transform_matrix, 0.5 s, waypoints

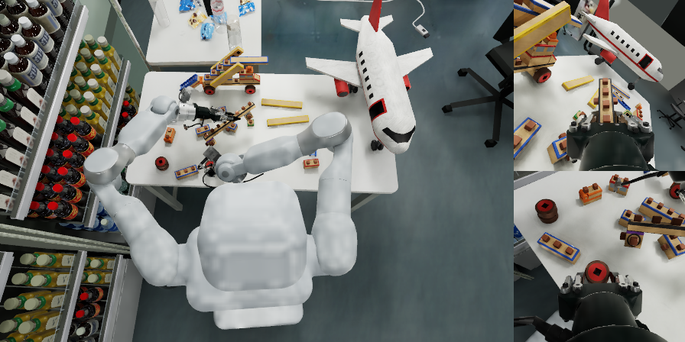R 409 150 37, 35 34 -87, 71 -70 1, 51. L 588 27 119, 2 -92 -40, -75 -28 60, 31. Camera -27 -25 1216, 32 -1 -95, -6 -100 -1
right matrix: 0.612 0.710 0.348 0.409 0.622 -0.705 0.342 0.150 0.488 0.008 -0.873 0.037; gripper: 0.051
left matrix: 0.663 -0.749 0.017 0.588 -0.289 -0.278 -0.916 0.027 0.691 0.602 -0.401 0.119; gripper: 0.031

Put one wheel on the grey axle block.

right matrix: 0.579 0.721 0.381 0.408 0.626 -0.692 0.359 0.148 0.523 0.030 -0.852 0.056; gripper: 0.010
left matrix: 0.663 -0.749 0.012 0.588 -0.295 -0.276 -0.915 0.027 0.688 0.603 -0.404 0.118; gripper: 0.000
